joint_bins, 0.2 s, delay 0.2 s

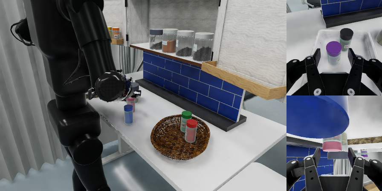R joints 4 -14 31 96 23 -20 9, 272 -9 94, 54 59 -60, -74 68 1, 62. L joints 29 41 -84 -85 -44 -10 16, 303 380 121, 82 -27 -50, -31 -95 0, 63. Camera -215 -819 519, 53 75 -41, 82 -58 0

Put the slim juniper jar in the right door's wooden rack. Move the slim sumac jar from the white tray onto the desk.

96 103 130 148 124 149 143 184 128 128 128 128 128 128 128 184
